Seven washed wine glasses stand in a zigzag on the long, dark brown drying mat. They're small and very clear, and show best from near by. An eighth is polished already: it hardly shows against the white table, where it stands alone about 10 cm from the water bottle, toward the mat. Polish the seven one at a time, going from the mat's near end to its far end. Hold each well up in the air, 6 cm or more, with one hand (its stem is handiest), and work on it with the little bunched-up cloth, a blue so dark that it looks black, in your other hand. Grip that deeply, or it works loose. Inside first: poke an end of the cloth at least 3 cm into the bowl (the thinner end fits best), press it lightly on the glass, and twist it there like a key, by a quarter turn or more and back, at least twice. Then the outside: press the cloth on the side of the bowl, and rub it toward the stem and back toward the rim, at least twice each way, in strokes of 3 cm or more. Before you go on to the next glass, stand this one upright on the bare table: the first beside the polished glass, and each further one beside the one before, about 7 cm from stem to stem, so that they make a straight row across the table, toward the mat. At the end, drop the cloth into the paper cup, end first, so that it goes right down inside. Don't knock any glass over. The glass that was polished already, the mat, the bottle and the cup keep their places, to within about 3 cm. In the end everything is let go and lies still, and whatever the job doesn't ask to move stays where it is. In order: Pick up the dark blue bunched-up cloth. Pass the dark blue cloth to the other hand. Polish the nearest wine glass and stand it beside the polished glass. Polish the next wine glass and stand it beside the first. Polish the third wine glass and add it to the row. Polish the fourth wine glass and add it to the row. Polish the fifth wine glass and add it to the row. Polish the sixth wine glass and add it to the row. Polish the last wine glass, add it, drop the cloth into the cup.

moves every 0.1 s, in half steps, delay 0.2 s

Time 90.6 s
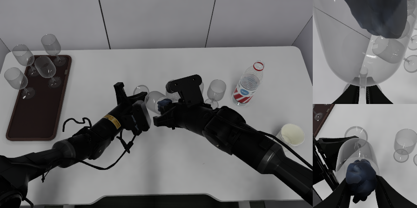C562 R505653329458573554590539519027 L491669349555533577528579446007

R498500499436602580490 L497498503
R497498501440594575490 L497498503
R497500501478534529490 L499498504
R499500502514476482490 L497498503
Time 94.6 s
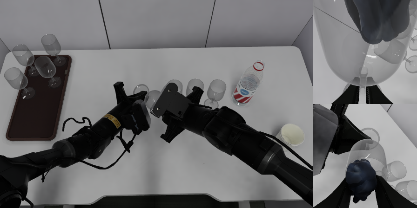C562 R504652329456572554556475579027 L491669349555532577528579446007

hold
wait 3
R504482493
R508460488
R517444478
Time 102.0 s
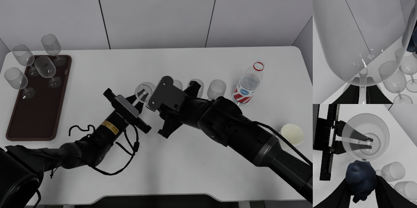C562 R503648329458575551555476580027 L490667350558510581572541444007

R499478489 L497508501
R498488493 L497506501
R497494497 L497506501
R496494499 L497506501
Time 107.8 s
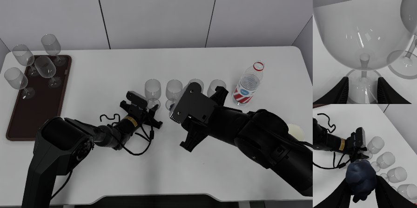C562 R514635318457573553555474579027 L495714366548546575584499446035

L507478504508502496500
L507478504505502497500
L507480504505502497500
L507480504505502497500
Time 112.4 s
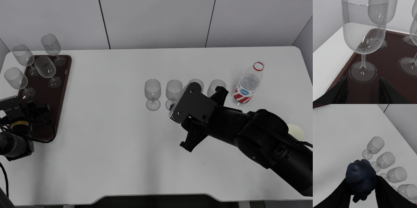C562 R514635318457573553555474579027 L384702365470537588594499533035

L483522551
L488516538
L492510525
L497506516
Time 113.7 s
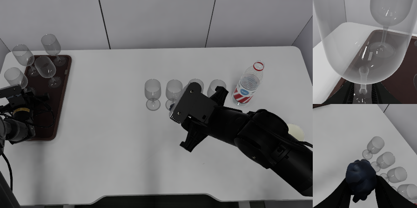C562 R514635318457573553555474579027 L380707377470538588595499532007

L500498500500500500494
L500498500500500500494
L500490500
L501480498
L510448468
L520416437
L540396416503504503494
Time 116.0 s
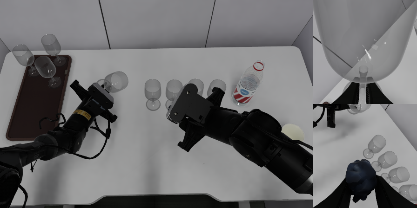C562 R512639320458574552555475580027 L466675360536531588560564453007

R496502505 L615464449524542524494
R497500503 L581470463518530514494
R497500503 L557474474516520509494
R497498503 L531478487511510504494
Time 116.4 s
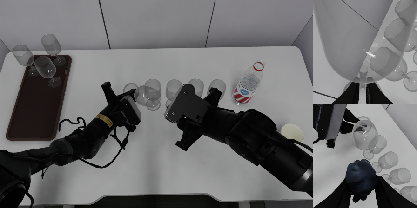C562 R512640320458574553555475580027 L486672352552529580537577448007

R497498503 L517482493508506501494
L509482499
L506482500
L506482500
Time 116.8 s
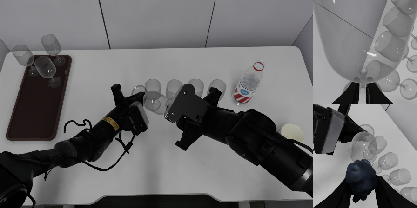C562 R512640321457573553555474580027 L489671350555529578532579448007

L506482500
L506484500
L504486499
L502490501
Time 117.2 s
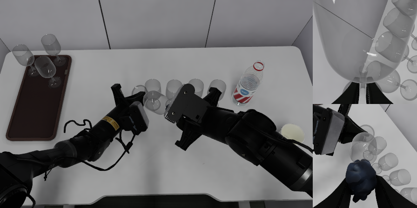C562 R511640321457573553555474580027 L489670350555528578532579449007

L502494501
hold
hold
hold
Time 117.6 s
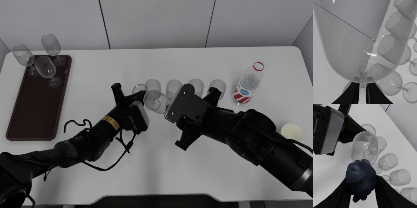C562 R511640321457573553555474580027 L490669350556527579533580450007

hold
R491506510
R481510519
R467524536
R458532545
R463540543
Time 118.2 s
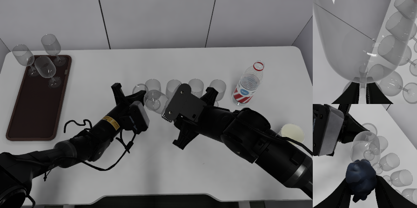C562 R509644323458574552554475580027 L490669350556526579533580450007

R470544534
R488536517
R499532504
R503520497
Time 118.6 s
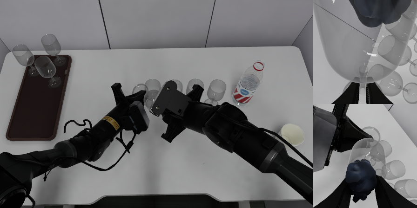C562 R504651329457573553555475580027 L490669350556526579533580450007

R506514496
R506510494
R506508494
R506508494
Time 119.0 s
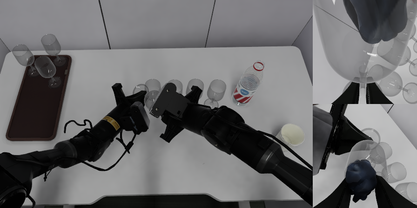C562 R504652330456572554555474579027 L490669350556527578532580450007

R506508494
R506508494
R504508493
R504508495
R504506495
R503506497
R503506497
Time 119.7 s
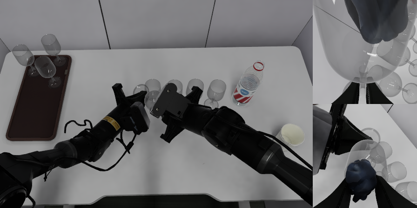C562 R504653329456572554555474579027 L490669350556527578532580450007

R503504497
R503504499
R501504498
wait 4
R503500497481530521490
R504500495462558545490
R504500495447584567490
R502500494437598578490 L497498501
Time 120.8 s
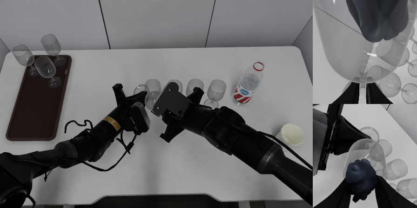C562 R505653329457572554567486572027 L491669349556527578532580449007

R499500496433604584490 L497496503
R497500497433608585490 L497496503
R497500497432608587490 L497496503
R495498496432608587490 L497496503
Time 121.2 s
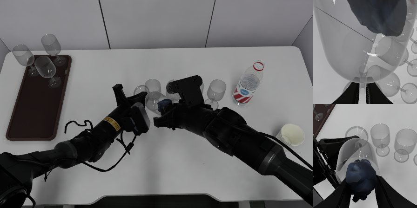C562 R505653329457572554590539519027 L491669349557527578532580449007

R496498499436600580490 L497496501
R497496501440594575490 L497496503
R497498501479534527490 L497496503
R499498502516476482490 L499496502
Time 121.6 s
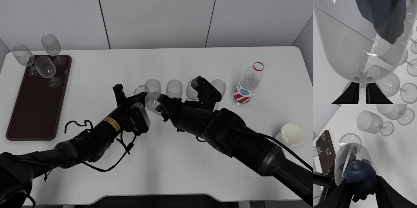C562 R504653328456572554556569453027 L491670349557528578531580449007

R497498501545428445490 L499496502
R497498501560404425490 L499496502
R499498502567394416490
R499498502569390415490
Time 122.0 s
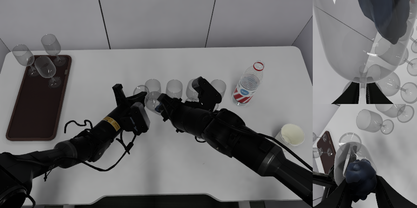C562 R504653328456572554576562479027 L490670349556527578532580449007

R499498502570388413490
R499498502570388413490
R499498502564398420490
R501500503560404425490
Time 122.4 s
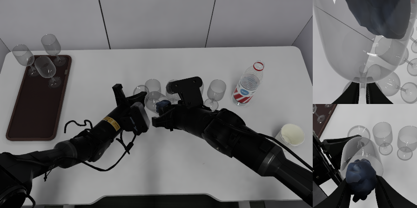C562 R504653328456572554585515550027 L490670349556527578532580449007

R502502501519466473490
R502502501484524518490
R502502501452574558490
R501502498438596575490
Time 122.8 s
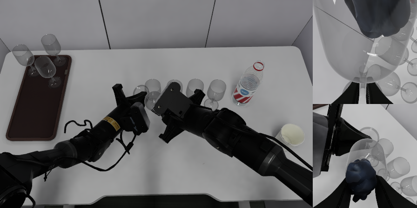C562 R504652328456572554568487572027 L490670349556527578532580449007

R499502497433606584490
R498502499433608585490
R496502499432608587490
R496500499433608585490
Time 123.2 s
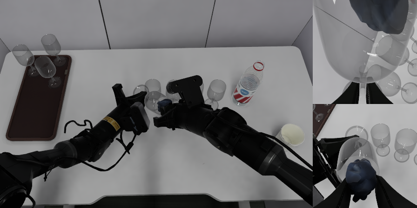C562 R505653329457572554590540519027 L490669349556527578532580449007

R496500499436600580490
R497498501440594575490
R498500499479532527490
R498502499514476482490
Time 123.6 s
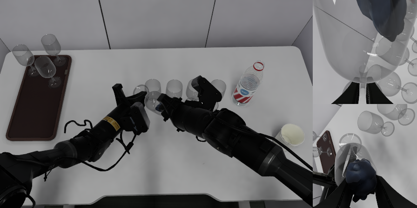C562 R504653328456572554555569453027 L490669349556527578531580449007

R498502499546428443490
R498502499560404425490
R499500502567394416490
R499500502568390413490
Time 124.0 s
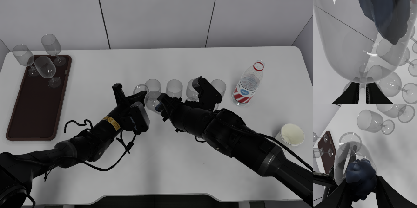C562 R504653328456572554576562479027 L490669350556527578532580449007

R502502501568390413490
R502500501568390413490
R500502500564396418490
R500502500560404425490
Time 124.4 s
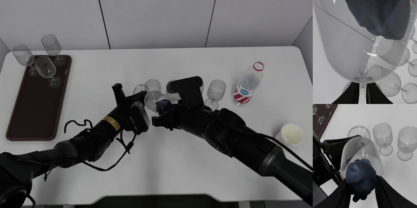C562 R504652328456572554586516549027 L491669350556527578532580449007

R502504501537438449490
R502504501519468473490
R502504501506490489490
R502504501501496496490
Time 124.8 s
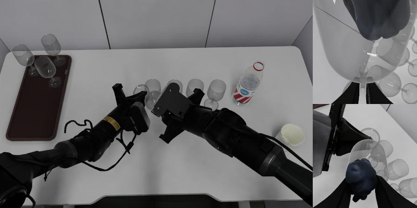C562 R504652328456572554557476578027 L491669350556527578532580449007

hold
hold
hold
hold
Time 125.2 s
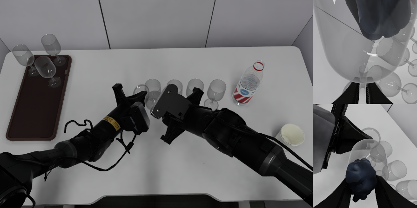C562 R504652328456572554556474579027 L491669350556527578532580449007

R506480496
R509460490
R517444478
R521432469 L500500500499500497494
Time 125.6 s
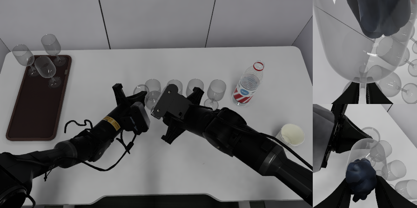C562 R505651328457573554555474579027 L491669350556527578532580449007

R515430467 L500502500495500490494
R510432470504498506490 L501504498492500485494
R500446475504498506490 L501506498487500469494
R491454482506498506490 L506510494482502457494
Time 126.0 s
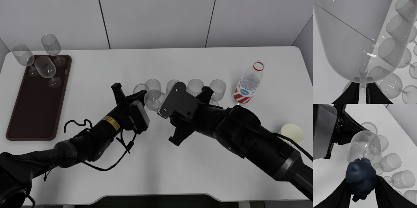C562 R510645323460576551556476579027 L490667351556524579539577449007

R478446495513498513490 L513522485477504453494
R473444504514500515490 L514538482473506453494
R472450516514500515490 L514542482476508463494
R469458526514500515490 L512542481479508472494
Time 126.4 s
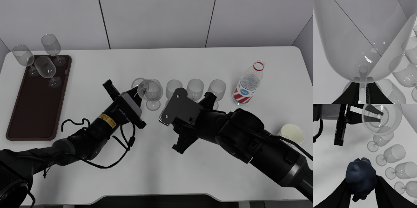C562 R511645319463579549554476581027 L489663352559511580563556446007

R465468531512500514490 L514540482487508489494
R461472536512500514490 L514540482491508503494
R455466540514498515490 L514542483493508510494
R453460542515498518490 L512542483494508513494
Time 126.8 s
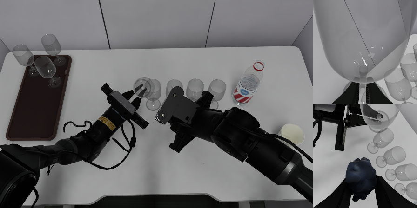C562 R509647321463580548554476581027 L489663352560504580572541443007

R462456534515500518490 L512542483494508513494
R471454526513500517490 L514542483493508515494
R477454520513500517490 L511536485494506513494
R477454518514500515490 L507524490497504510494
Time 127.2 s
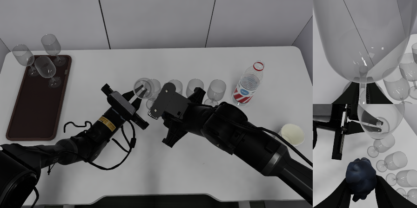C562 R506648324463579548554476581027 L490665351562506579570541442007

R477454518514500515490 L504516493498502506494
R477454518514498515490 L506508496
R481462513513498513490 L503504497
R489476509508500509490
